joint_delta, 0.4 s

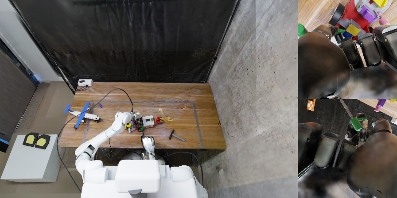R joints -77 -36 -56 -121 -82 -51 -38, 358 -7 150, 81 25 -53, -58 16 -80, 37, tips -30 -137 240, -28 -184 241, -7 -144 142, 13 -146 138, 32 -150 128. L joints 26 38 48 -125 42 37 -69, 447 16 129, -37 -15 -92, 93 -10 -36, 0, tips -23 168 221, -31 179 230, -12 152 144, 5 158 133, 24 162 123. Camera -106 -29 1373, 55 -2 -83, -2 -100 2

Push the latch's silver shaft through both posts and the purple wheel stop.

R500500500500500500500503t500500500i500500500r500500500l500500500 L464515536506460519525500t500500500i500500500m500500500
